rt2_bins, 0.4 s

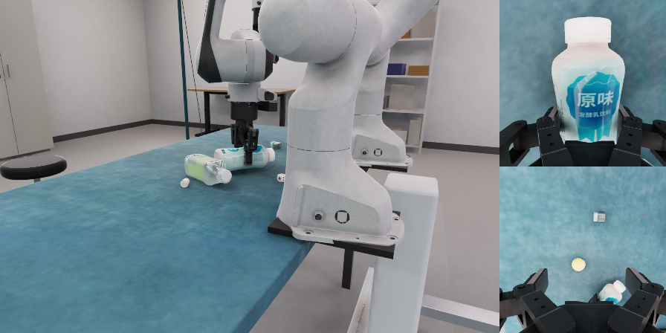R 333 -250 299, 1 9 -100, -100 1 -1, 85. L 274 2 35, -1 4 -100, -77 63 3, 54. Camera -152 842 276, 42 -87 -27, -90 -44 0

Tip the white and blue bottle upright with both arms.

0 140 121 114 171 124 121 0 145 111 160 127 127 143 212
